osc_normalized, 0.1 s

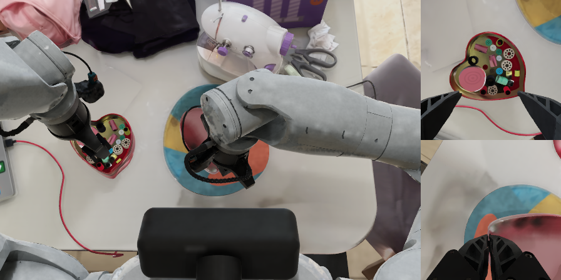R 281 10 55, -2 16 -99, 85 52 6, 2. L 318 267 82, 1 -1 -100, -67 -75 1, 78. Camera -7 -17 886, 38 6 -92, 3 -100 -5

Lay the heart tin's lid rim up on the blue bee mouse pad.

[0.004, -0.002, -0.033, -0.084, -0.015, 0.005, 1.00, 0.000, -0.002, 0.002, -0.004, -0.001, 0.002, -1.00]
